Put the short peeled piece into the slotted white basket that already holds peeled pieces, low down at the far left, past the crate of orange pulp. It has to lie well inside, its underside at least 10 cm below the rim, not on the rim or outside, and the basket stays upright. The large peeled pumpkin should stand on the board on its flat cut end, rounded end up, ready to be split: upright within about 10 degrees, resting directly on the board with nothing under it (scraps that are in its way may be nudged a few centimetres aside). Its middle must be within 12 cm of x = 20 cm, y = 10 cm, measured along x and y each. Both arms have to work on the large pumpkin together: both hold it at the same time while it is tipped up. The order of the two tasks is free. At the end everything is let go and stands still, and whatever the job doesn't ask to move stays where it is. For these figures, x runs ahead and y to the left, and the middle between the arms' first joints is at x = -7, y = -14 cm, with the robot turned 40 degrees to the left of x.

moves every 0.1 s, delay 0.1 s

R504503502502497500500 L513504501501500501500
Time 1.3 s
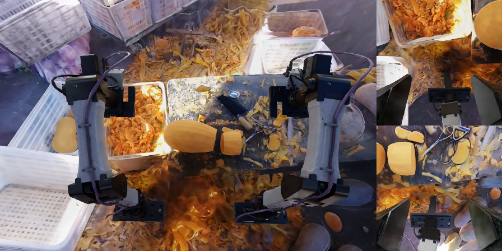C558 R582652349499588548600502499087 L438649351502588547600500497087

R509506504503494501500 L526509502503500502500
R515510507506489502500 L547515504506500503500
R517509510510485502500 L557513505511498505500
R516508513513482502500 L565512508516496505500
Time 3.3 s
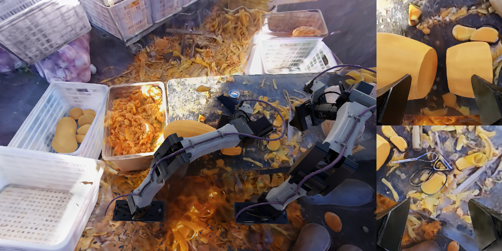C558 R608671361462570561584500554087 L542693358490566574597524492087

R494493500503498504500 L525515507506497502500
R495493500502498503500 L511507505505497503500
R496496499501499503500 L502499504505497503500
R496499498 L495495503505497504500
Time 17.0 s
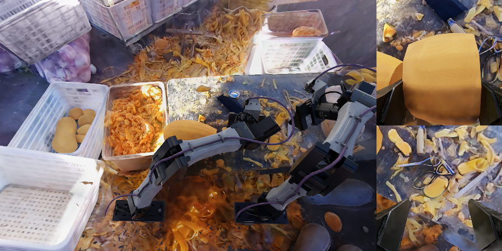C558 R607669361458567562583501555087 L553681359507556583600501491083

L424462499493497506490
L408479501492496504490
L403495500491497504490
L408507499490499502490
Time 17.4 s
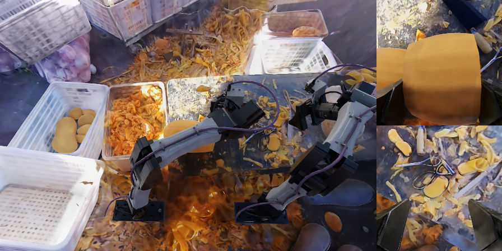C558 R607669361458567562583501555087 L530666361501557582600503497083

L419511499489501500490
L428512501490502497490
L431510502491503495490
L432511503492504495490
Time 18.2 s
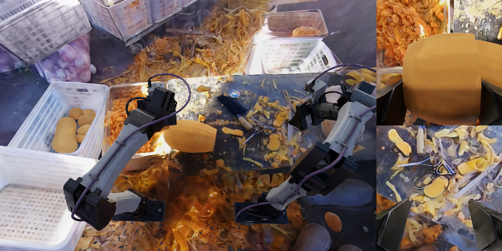C558 R607669361458567562583501555087 L464668361485569571599506514083

L442519510494510493490
L443519513495512492490
L444518516497513491490
L443518519498514491490
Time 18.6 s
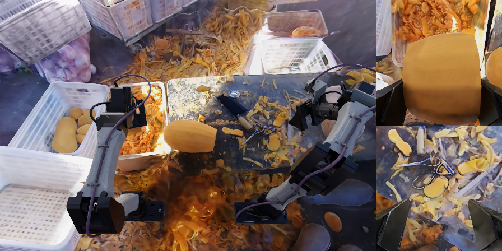C558 R607669361458567562583501555087 L435673359480575564597507522083

L441522523498514491490
L440520526499514491490
L437512529503513491490
L433504532506513492490
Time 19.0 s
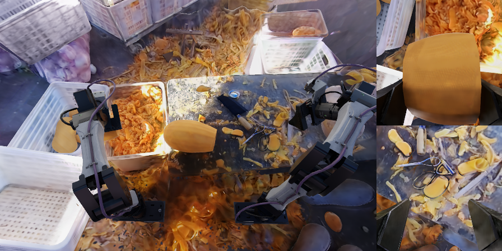C558 R607669361458567562583501555087 L409682358481582553597506525083

L430504532507512492490
L430509530506511492490
L433515526504511491490
L439521523504511490490
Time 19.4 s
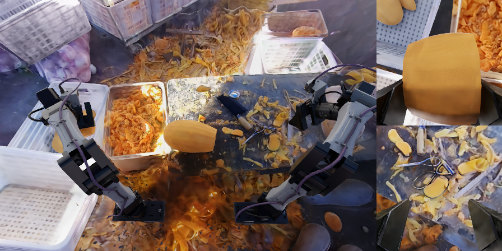C558 R607669361458567562583501555087 L380684362479583552596507527083

L443525522505510489490
L449530520506510489490
L452532520507510488490
L457534520508510488490
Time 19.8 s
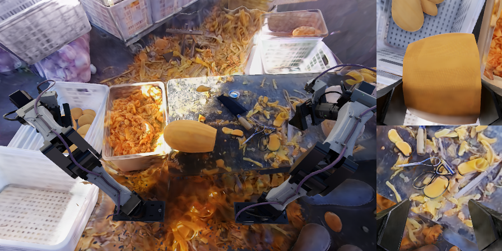C558 R607669361458567562583501555087 L355690365479584550596509527083

L460535521509510488490
L471532519509510488490
L481529518509510488490
L500521516509509487490
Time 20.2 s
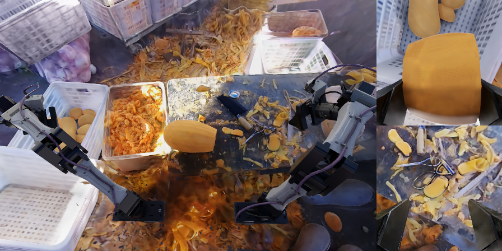C558 R607669361458567562583501555087 L335698367478584550596510526083

L513515516509509487490
L520512515509509487490
L519510517510508487490
L517509517510508488490
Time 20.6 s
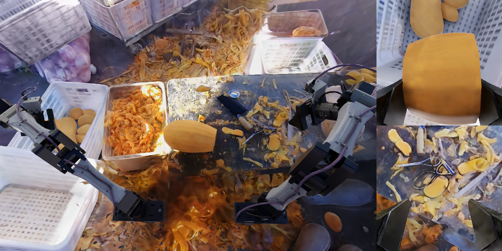C558 R607669361458567562583501555087 L332701366480584550596509525083

L517509517510508488490
L516509516509507489490
L515508513508506490490
L513504511508505492490
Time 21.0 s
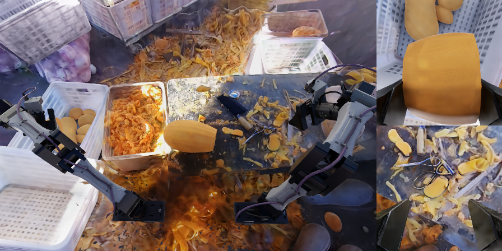C558 R607669361458567562583501555087 L334703368485584552597504523083

L510498510507504494490
L507495509507504496490
L505496507505503497490
L504497505503502498490
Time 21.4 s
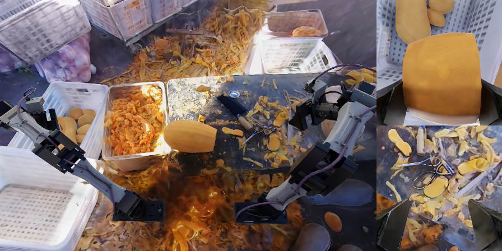C558 R607669361458567562583501555087 L336703370490582556598498520083

L503499503
L502501501
hold
hold
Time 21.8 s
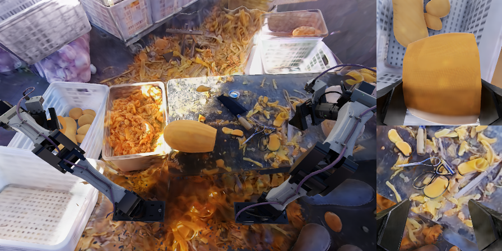C558 R607669361458567562583501555087 L337702371492581558598496519083

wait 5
L500514500498501500490
L499528500497502500490
L499551501494504499490
L498571502492506499490
L498583502491507499490
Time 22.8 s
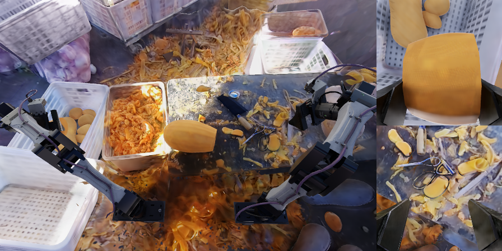C558 R607669361458567562583501555087 L336709371494582557599496516083

L498586500490507500490
L498580499490506501490
L498573500491506503490
L498567500492505504490
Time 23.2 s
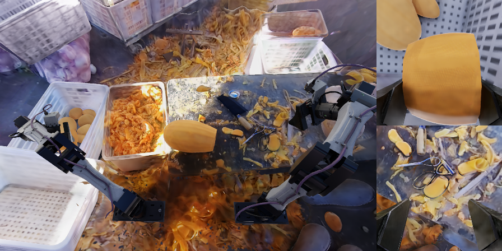C558 R607669361458567562583501555087 L336736370501587550599492511083

L498563499492504504490
L497556499493503504490
L497552498493502504490
L496540499494501504490
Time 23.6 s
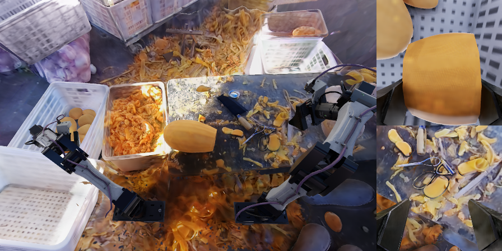C558 R607669361458567562583501555087 L338757368504590544599492507083

L495530501496501505490
L495520502497500504490
L495516503497500504490
L496510503497500504514
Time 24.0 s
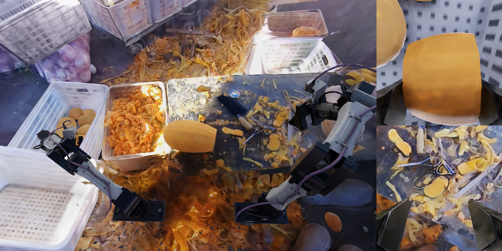C558 R607669361458567562583501555087 L337768368504591542600493506083

L498506501496500503505
L501503499496500502500
L502505495495500501500
L505511490494499499500
